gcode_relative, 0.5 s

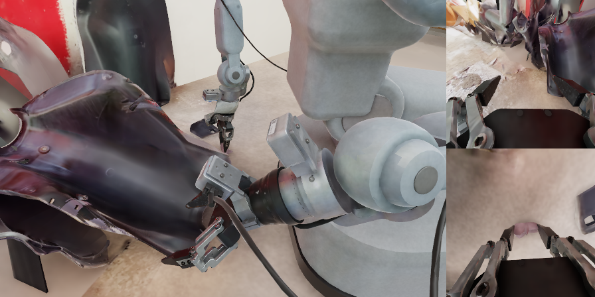R 208 -385 26, 9 2 -100, 26 -97 0, 49. L 304 331 376, 79 -22 -57, -26 -97 1, 101. Camera 246 652 750, -3 -82 -58, -100 4 0

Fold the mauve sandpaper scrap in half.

T1 G91 G1 X-6.2 Y-1.1 Z-3.6 A5.4 B-19.3 C-0.5 S38.5
